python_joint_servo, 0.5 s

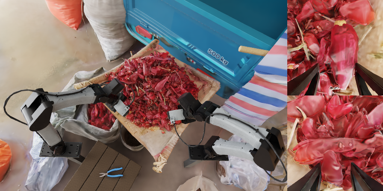R joints 46 62 42 -46 11 -64, 190 -247 582, 40 15 -90, 86 27 43, 48. L joints -51 98 66 -32 1 83, 250 86 556, 25 -34 -90, -66 63 -42, 60. Camera -193 -25 1428, 50 -1 -87, 2 -100 3
right.servo_j([0.805, 1.087, 0.729, -0.806, 0.183, -1.116])
right.gripper.move(0.048)
left.servo_j([-0.892, 1.717, 1.146, -0.555, 0.020, 1.453])
left.gripper.move(0.060)

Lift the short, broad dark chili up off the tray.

right.servo_j([0.802, 1.089, 0.702, -0.806, 0.188, -1.124])
right.gripper.move(0.037)
left.servo_j([-0.879, 1.733, 1.123, -0.548, 0.027, 1.452])
left.gripper.move(0.050)
